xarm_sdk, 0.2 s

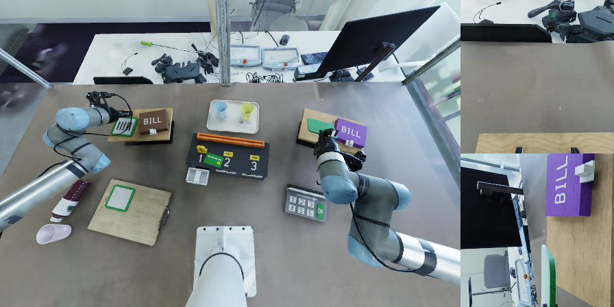R 490 -416 236, 83 -31 -47, -45 15 -88, 6. L 693 522 117, 64 2 -77, 3 -100 0, 49. Camera 192 -36 802, 35 0 -94, -1 -100 -1
right.set_servo_cartesian([489.5, -415.8, 236.4, -118.3, -0.9, -109.9])
right.set_gripper_position(56)
left.set_servo_cartesian([693.2, 521.7, 116.8, 179.8, -39.9, 1.8])
left.set_gripper_position(480)

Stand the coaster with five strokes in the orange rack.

right.set_servo_cartesian([493.6, -325.5, 265.3, -139.6, -2.8, -107.0])
right.set_gripper_position(2)
left.set_servo_cartesian([672.6, 520.7, 115.8, 179.8, -40.0, 1.8])
left.set_gripper_position(489)
